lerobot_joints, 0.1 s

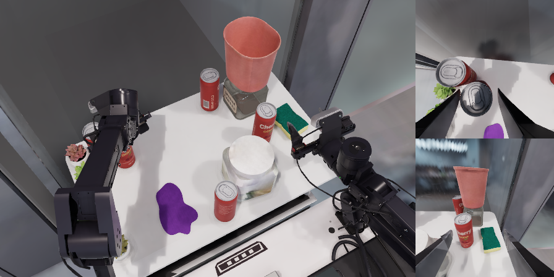R joints 7 2 0 -3 10 -2, 244 -304 186, 99 -7 -14, -6 -100 6, 87. L joints -26 108 85 -32 -22 -27, 462 134 146, 57 7 -82, 12 -99 0, 70. Camera -153 191 1035, 47 -25 -85, -47 -88 0
{"right_j1.pos": 7.3, "right_j2.pos": 2.3, "right_j3.pos": 0.0, "right_j4.pos": -2.6, "right_j5.pos": 10.1, "right_j6.pos": -2.0, "right_grip.pos": 99, "left_j1.pos": -26.2, "left_j2.pos": 108.2, "left_j3.pos": 84.7, "left_j4.pos": -31.8, "left_j5.pos": -21.8, "left_j6.pos": -27.2, "left_grip.pos": 80}

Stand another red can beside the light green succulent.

{"right_j1.pos": 7.3, "right_j2.pos": 2.3, "right_j3.pos": 0.0, "right_j4.pos": -2.6, "right_j5.pos": 10.1, "right_j6.pos": -2.0, "right_grip.pos": 99, "left_j1.pos": -27.9, "left_j2.pos": 104.8, "left_j3.pos": 87.1, "left_j4.pos": -39.1, "left_j5.pos": -21.4, "left_j6.pos": -27.4, "left_grip.pos": 80}
